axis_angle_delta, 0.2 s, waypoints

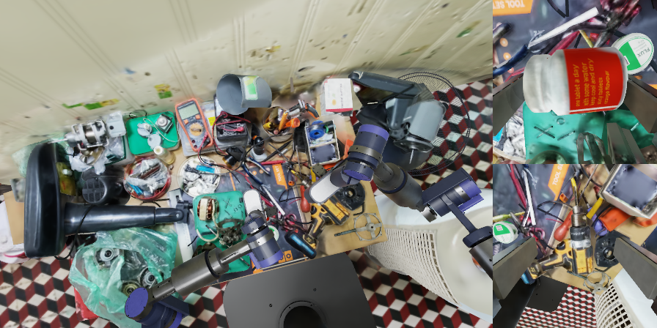R 466 -163 219, 0 0 -100, 34 -94 0, 73. L 445 34 113, 7 -12 -99, -99 9 -8, 78. Camera 461 77 1141, 14 -5 -99, -31 -95 0

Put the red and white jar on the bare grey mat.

right position: -0.1 0.1 -0.2; rotation: -0.16 0.98 -0.12 0.2; gripper: 7.3
left position: 0.0 0.0 0.0; gripper: 7.2
